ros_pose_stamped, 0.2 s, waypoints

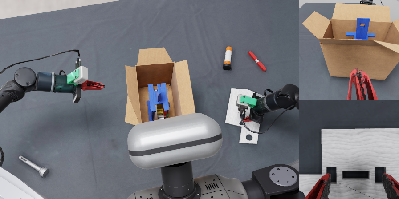R 322 -377 34, 17 35 -92, 89 -45 -1, 59. L 449 140 257, -11 -92 -38, -99 11 1, 0. Camera -26 80 1287, 36 -8 -93, -22 -98 0
right_pose: {position: {x: 0.3218, y: -0.3773, z: 0.0342}, orientation: {x: -0.836, y: -0.512, z: -0.167, w: 0.108}}
right_gripper: {position: 0.0590}
left_pose: {position: {x: 0.4495, y: 0.1405, z: 0.2569}, orientation: {x: 0.555, y: -0.617, z: 0.368, w: 0.420}}
left_gripper: {position: 0.0000}

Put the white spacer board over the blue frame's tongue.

right_pose: {position: {x: 0.3219, y: -0.3770, z: 0.0324}, orientation: {x: -0.833, y: -0.516, z: -0.169, w: 0.107}}
right_gripper: {position: 0.0592}
left_pose: {position: {x: 0.4501, y: 0.1416, z: 0.2549}, orientation: {x: 0.555, y: -0.618, z: 0.368, w: 0.418}}
